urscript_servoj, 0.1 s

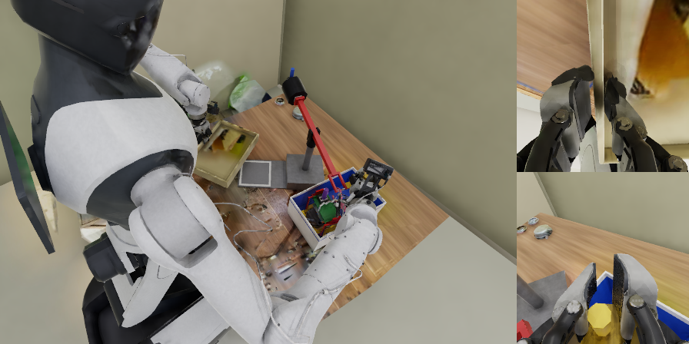R joints -68 -37 67 -85 -30 -23 0, 566 -292 252, 84 53 -7, 52 -84 -16, 14. L joints 3 -25 29 -119 -62 57 -4, 264 273 85, -1 -1 -100, 46 -89 0, 8. Camera -6 -477 919, 35 47 -81, 80 -60 0
servoj([-1.1949, -0.6509, 1.1701, -1.4787, -0.5307, -0.4059, -0.0008]) # right
rq_move(226) # right
servoj([0.0442, -0.4362, 0.4986, -2.0761, -1.0867, 0.9986, -0.0712]) # left
rq_move(237) # left

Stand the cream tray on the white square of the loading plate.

servoj([-1.2008, -0.6503, 1.1642, -1.4770, -0.5316, -0.4066, 0.0047]) # right
rq_move(236) # right
servoj([0.0079, -0.5564, 0.5138, -2.0596, -1.4192, 1.0004, 0.1994]) # left
rq_move(255) # left
